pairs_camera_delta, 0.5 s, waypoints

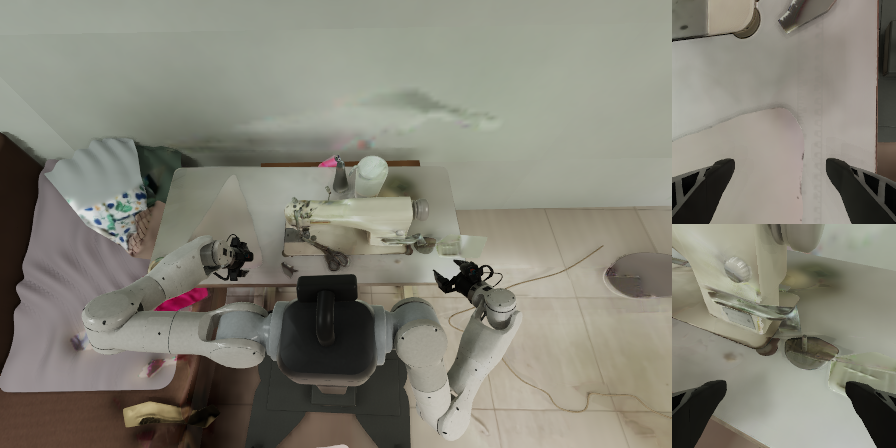R 371 151 1186, -36 -38 85, 90 -39 21, 82. L -328 136 1279, 21 22 95, 1 97 -23, 65. Camera 1246, -1 -48 -88

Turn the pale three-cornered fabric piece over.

L: position x=-2 y=+17 z=+30 rotation rx=-0.3 ry=+0.3 rz=-0.3 grip=-39
